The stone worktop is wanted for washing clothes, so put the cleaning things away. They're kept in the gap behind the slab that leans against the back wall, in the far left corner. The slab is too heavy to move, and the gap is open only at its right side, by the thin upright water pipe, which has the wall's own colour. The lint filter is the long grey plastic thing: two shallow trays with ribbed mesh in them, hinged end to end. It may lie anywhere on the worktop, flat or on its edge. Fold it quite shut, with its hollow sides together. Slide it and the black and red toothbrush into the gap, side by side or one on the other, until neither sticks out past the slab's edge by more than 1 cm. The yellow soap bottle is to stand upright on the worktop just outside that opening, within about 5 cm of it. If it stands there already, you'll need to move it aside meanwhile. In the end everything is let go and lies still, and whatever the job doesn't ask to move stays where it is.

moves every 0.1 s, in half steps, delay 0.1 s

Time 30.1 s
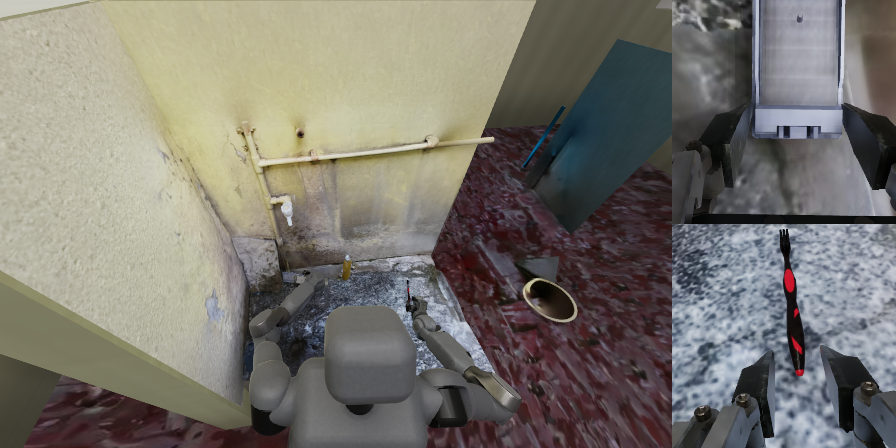C546 R608835421510567574599500487032e630749287 L448835459466577554512447584056e432747344

R501508510 L434506508498490500490
R503518520 L435500510500490500490e502506494
R506526528 L437500512500490500490e502508494
R508528530 L440510504498488496490
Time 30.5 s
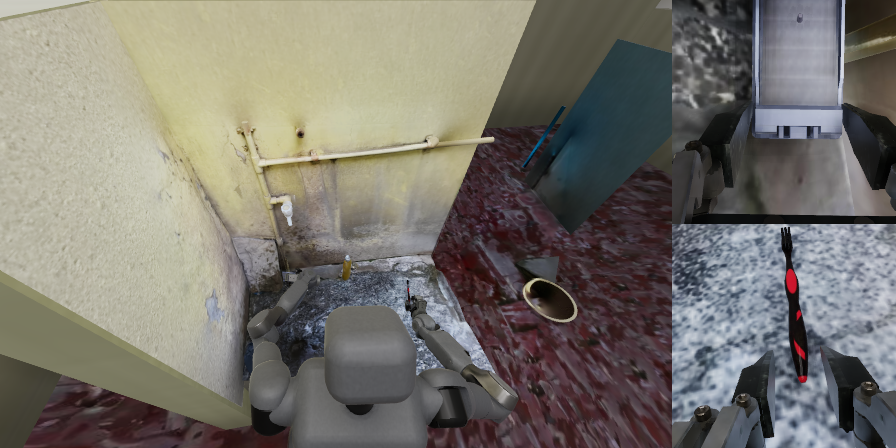C546 R608838424509567574599500488032e629750290 L435835462463577552507447584056e431747344

R508526528 L450508503498492498490
R508524526 L454500507500494500490
R505514514 L474500504
R502504504 L490502499
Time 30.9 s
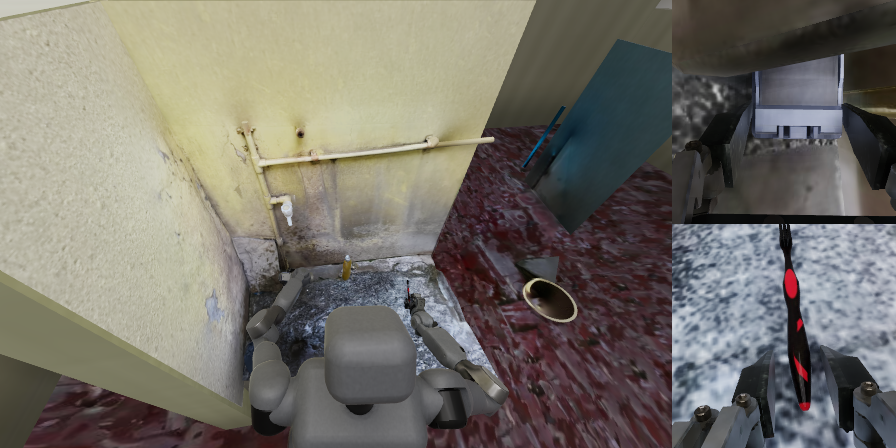C546 R609842429510567574599500487032e626753293 L426836463461577550503447585056e431746344

hold
hold
R500500500500502500468 L502502500500500500514
R500500500500502500468 L502502500500500500512
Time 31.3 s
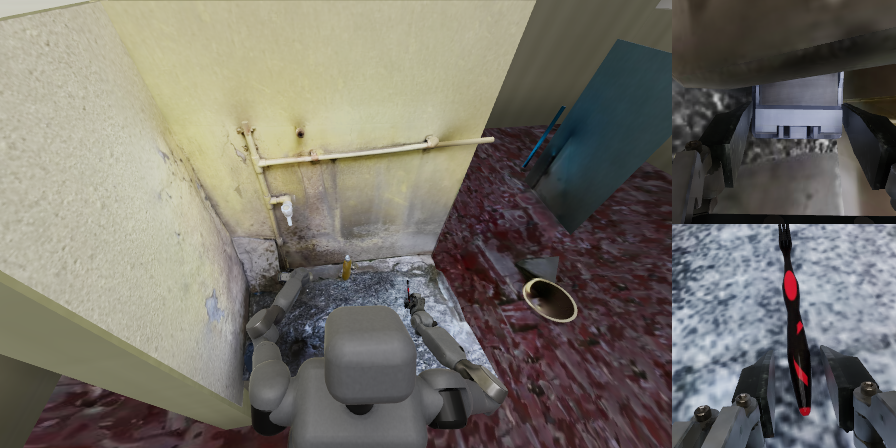C546 R609842429510567574599500487023e625753294 L426836463461577550503447585056e431746344

R500500500500500500478 L502502500500500500510
R502500500500500500488
R502480500500500500488 L516492495
R502458500500500500488 L531484490
